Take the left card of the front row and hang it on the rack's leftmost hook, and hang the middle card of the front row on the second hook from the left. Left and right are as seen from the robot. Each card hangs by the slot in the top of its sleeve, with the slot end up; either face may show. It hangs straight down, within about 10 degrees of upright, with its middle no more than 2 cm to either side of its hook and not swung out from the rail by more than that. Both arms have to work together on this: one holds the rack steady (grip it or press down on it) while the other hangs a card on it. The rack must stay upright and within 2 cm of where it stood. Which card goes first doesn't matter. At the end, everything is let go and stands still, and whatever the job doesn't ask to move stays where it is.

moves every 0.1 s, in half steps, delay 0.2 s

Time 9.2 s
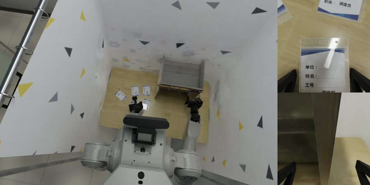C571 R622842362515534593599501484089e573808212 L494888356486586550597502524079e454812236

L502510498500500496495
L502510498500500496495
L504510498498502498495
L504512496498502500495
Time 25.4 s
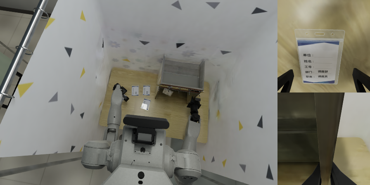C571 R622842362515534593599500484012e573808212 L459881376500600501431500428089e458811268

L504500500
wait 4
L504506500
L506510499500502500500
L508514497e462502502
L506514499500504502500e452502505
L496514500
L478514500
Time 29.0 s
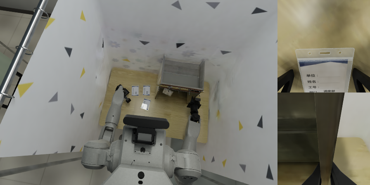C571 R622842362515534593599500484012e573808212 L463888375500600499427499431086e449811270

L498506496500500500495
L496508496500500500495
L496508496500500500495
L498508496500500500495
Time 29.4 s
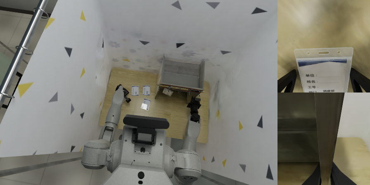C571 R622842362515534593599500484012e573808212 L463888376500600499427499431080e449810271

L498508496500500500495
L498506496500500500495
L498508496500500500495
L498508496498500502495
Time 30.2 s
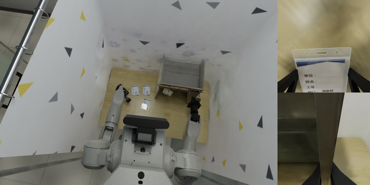C571 R622842362515534593599500484012e573808212 L463888376499600499427498431074e449810271

L497510494
L497512494
L497510494
L497510494
L497510494
L498492498
L498476500
L508464497
L518460498502496498500
L533454492503486492500
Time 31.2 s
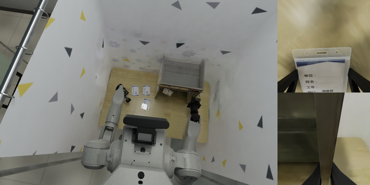C571 R622842362515534593599500484012e573808212 L462886375497600498427496431074e450810271

L551450486502476486500e521504473
L556450482502470484500e523504469
L550452482505470487500
L548456481505470489500
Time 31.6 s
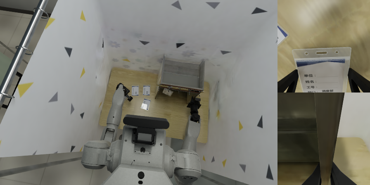C571 R622842362515534593599500484012e573808212 L468876374504600499436502423074e453811267

L554460478503470490500
L554460478503468492500e515502468
L552458480505468493500e503502470
L546458481508468495500
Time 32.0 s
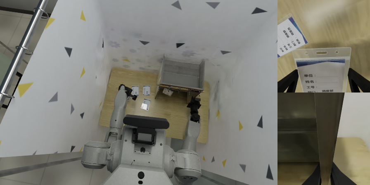C571 R622842362515534593599500484012e573808212 L478867371510599504455508411074e460811261

L538460482508466495500
L548462479507466493500e508502463
L562460477509470489500e496502464
L552458478511474491500
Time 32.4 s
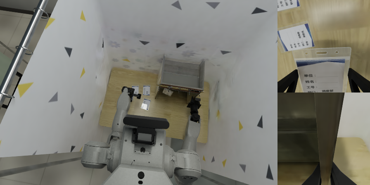C571 R622842362515534593599500484012e573808212 L486859368511599512479514403074e463812255

L528462483511470493500
L544462479513470489500e500500460
L560460477512472485500e492500461
L554458476514478482500
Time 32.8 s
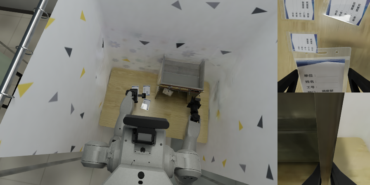C571 R622842362515534593599500484012e573808212 L496851365514596522500523403074e465811248

Re500500500 L511480489509484491500e481502478
Re498500500 L505496489502496496500e458506501
L521484490505494493500
Re500500500 L506482499506490495500e472502499
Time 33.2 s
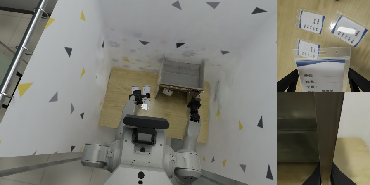C571 R622842362515534593599500484012e573808212 L506845361521593532516529406074e464811241

L527472489509486487500e490500479
Re500500500 L527484489505494489500e479502490
Re500500500 L504492496504496496500e466502502
L515486490507492491500
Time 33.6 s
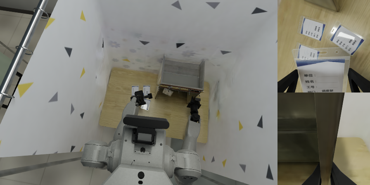C571 R622842362515534593599500484012e573808212 L510841361524590537524532408074e459812240

Re500500500 L508484499507492493500e487500489
Re500500500 L513490490501496494500e480502500
L527484487505496487500
Re500500500 L508484501507494493500e491500491
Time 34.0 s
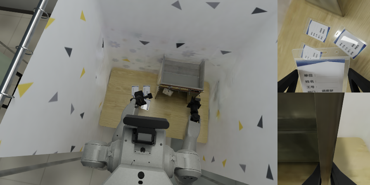C571 R622842362515534593599500484012e573808212 L511838360526587542530534411074e456812238

Re500500500 L501494494e476502501
L519486490505494489500
Re500500500 L510484499507494491500e493500489
Re500500500 L505494493501496494500e480500500
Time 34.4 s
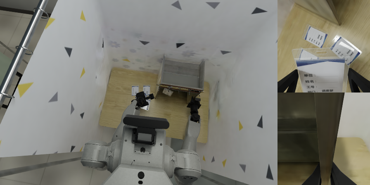C571 R622842362515534593599500484012e573808212 L515836359529584545535535413074e454812237

Re500500500 L505500493e462504518
L508484499507494491500
Re500500500 L506484501507494491500e508498483
Re500500500 L509494493501498494500e497500494
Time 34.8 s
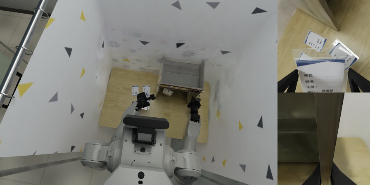C571 R622842362515534593599500484012e573808212 L517834358532582548539535415074e452812237

Re500500500 L511500491e473502513
L518482496505494489500
Re500500500 L506484501505494491500e499498488
Re500500500 L507494493501498494500e486500500
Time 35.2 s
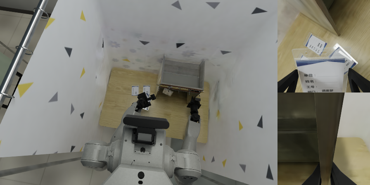C571 R622842362515534593599500484012e573808212 L519832357535579551543535417074e450812236

Re500500500 L509500491e468502516
L508484499507494491500
Re500500500 L506484501505494491500e501498488
Re500500500 L511490493501496492500e490500499
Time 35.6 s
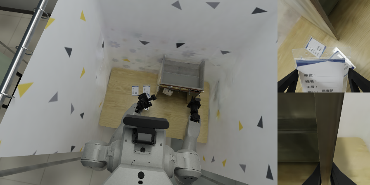C571 R622842362515534593599500484012e573808212 L521831357537576553546535418074e448812235

Re500500500 L511498491e470502517
L508484501507494491500
Re500500500 L504484504505494491500e503498490
Re500500500 L509490495501498494500e492500499
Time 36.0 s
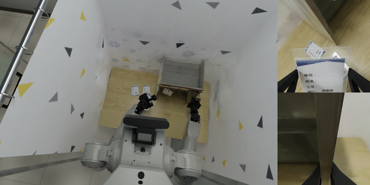C571 R622842362515534593599500484012e573808212 L523829356539573556551533420074e447812235

Re500500500 L511500491e474502515
L510482499505496489500
Re500500500 L504484502505494489500e503498488
Re500500500 L506492495501496494500e492500497
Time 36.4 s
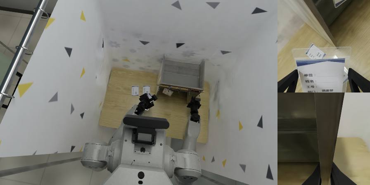C571 R622842362515534593599500484012e573808212 L525827356541570558554533422074e446811234

Re500500500 L509500491e474502515
Re500500500 Le466502522
L506484503505496489500
Re500500500 L508482501505496489500e505498487
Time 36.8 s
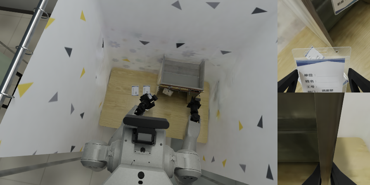C571 R622842362515534593599500484012e573808212 L527825355543568559557531424074e444811233

Re500500500 L513490490501498492500e492500497
L513500489
hold
L496500502
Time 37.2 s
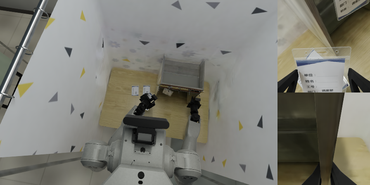C571 R622842362515534593599500484012e573808212 L528823355545564562560529425074e443811233

hold
hold
hold
hold
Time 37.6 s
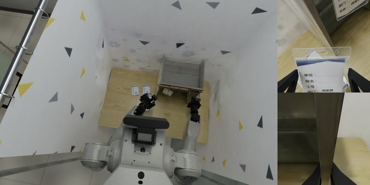C571 R622842362515534593599500484012e573808212 L527823355545564562560530426074e442811234

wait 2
L504494500500498498500
Re498500500 L504494500e504500498
L508490497502498496500e507500493
Re500500500 L506494497e494500503
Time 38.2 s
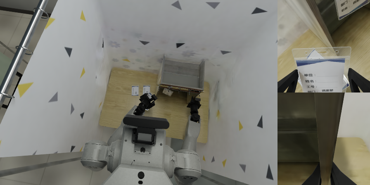C571 R622842362515534593599500484012e573808212 L527823355544564562560530426074e442811234

Re500500500 L506496497e481500512
L509494495500500496500
Re500500500 L500494502e496500500
Re500500500 Le491500505
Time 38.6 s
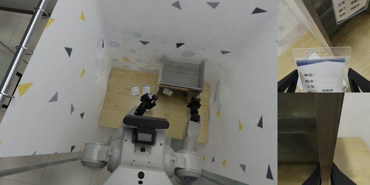C571 R622842362515534593599500484012e573808212 L528822355545563563562529427074e441811234

L504492498502496496500
Re500500500 L504492500e498500496
Re500500500 L506496497e489500505
L509494493501500494500
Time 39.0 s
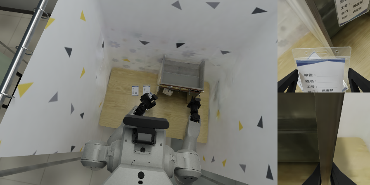C571 R622842362515534593599500484012e573808212 L528820356545562565564529429074e440811235

Re500500500 L506494497e492500501
Re500500500 L502496498e485500510
Re500500500 Le476500519
L506490499502498496500
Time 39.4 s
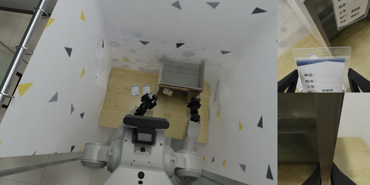C571 R622842362515534593599500484012e573808212 L530819355546560565565527429074e439811236

Re500500500 L504490502e500500502
Re500500500 L506494497e491500507
L509492495501498494500
Re500500500 L510490497e496500502
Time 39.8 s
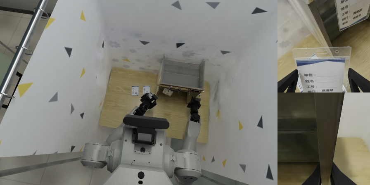C571 R622842362515534593599500484012e573808212 L529818355546559567567526431074e436811237

Re500500500 L504494500e487500511
Re500500500 Le478498521
L504490500504498496500
Re500500500 L504490502e494500503
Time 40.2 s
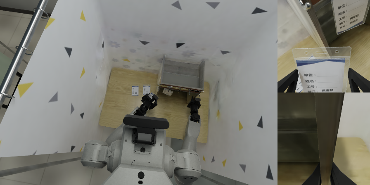C571 R622842362515534593599500484012e573808212 L531817354547557567568525431074e435811238

Re500500500 L506496497e489500509
L509492495501498494500
Re500500500 L506490499e496500504
Re500500500 L504494500e489500511
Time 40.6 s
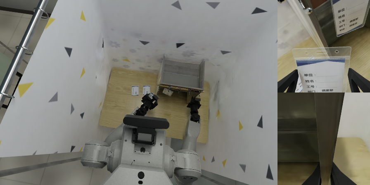C571 R622842362515534593599500484012e573808212 L532816354547556568570524432074e433811240

Re500500500 Le480498520
L504490500502498496500
Re500500500 L502490502e495500507
Re500500500 L506494497e489498511
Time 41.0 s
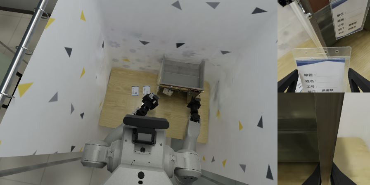C571 R622842362515534593599500484012e573808212 L532815354547554570571523434074e431811242

Re500500500 L506498497e480498520
L506488501504498496500
Re500500500 L500490504504496496500e493498507
Re500500500 L504494498e487498513
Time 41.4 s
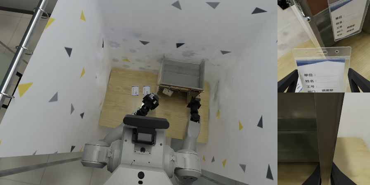C571 R622842362515534593599500484012e573808212 L533814354548553570572522435074e429811244

L509490495501498494500
Re500500500 L506488501e493498509
Re500500500 L502492502e488498515
L506486499501498494500
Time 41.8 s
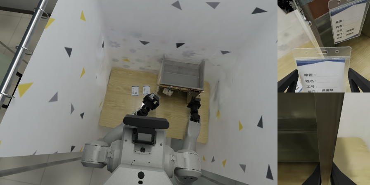C571 R622842362515534593599500484012e573808212 L534813353548551571574520436074e428810245

Re500500500 L506486501503498494500e493498509
Re500500500 L506492499e488498515
Re500500500 L504500498e479496525
L502488504504496496500
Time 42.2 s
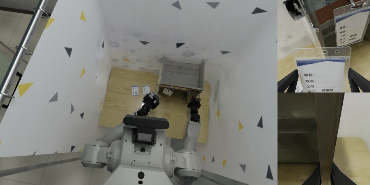C571 R622842362515534593599500484012e573808212 L534811354548548574577519438074e426810247

L502486504504496496500
L506492497
L506498497
hold
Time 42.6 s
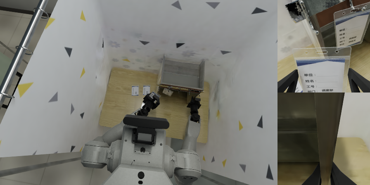C571 R622842362515534593599500484012e573808212 L534810354547547575578518440074e425810249

L504500498
hold
hold
hold
hold
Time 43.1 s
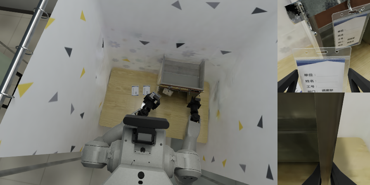C571 R622842362515534593599500484012e573808212 L535809354548547575578517439074e425810249

hold
L502492504503500494500
L505484508505498487500
L507482509504498483500
L505482511504498483500
L507482509504498485500
L507484509504498485500
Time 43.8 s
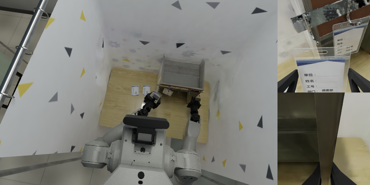C571 R622842362515534593599500484012e573808212 L536806355551539576579513440074e426810248

L507482509504498483500
L505482511504498485500
L503498510501500492500
L503510508
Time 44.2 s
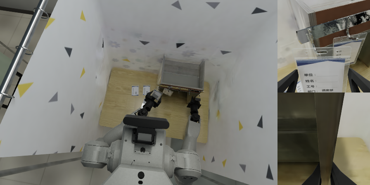C571 R622842362515534593599500484012e573808212 L538802357554531578581506442074e427810247

L499510506
L498504504
hold
hold
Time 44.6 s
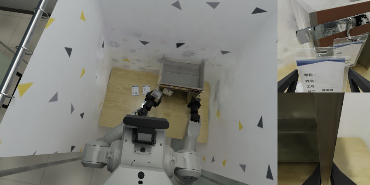C571 R622842362515534593599500484012e573808212 L539803358555530578581504441074e427810247

L499500506500500500490
L499502508
L499504510
L499508512
L500512514
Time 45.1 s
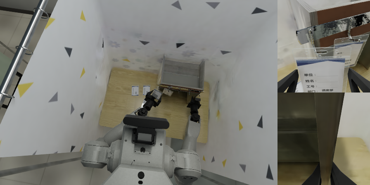C571 R622842362515534593599500484012e573808212 L539803358555530578581504441074e427810247

L500516516
L502514514
L501512512
L501508508
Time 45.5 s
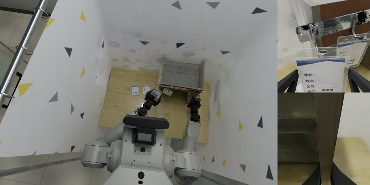C571 R622842362515534593599500484012e573808212 L539806360555530578581504441074e428810248

L501508508
L501508508
L501508506
L501506508
